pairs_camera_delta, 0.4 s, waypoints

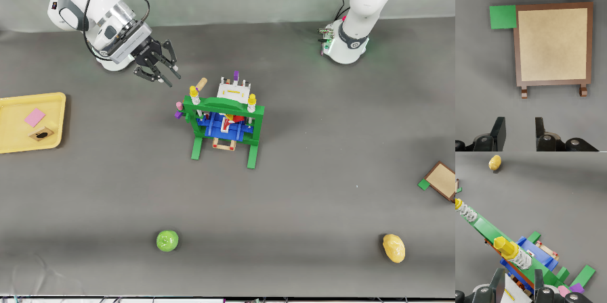R -160 -212 794, 60 61 52, -78 59 22, 29. L 845 159 922, 7 35 93, 74 -65 19, 29. Camera 1061, -4 -32 -95

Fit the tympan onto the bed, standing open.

R: position x=-21 y=+107 z=-135 rotation rx=+6.1 ry=+5.8 rz=-28.7 grip=+1 | L: position x=-1 y=+1 z=+0 rotation rx=-0.1 ry=-0.2 rz=+0.1 grip=+1
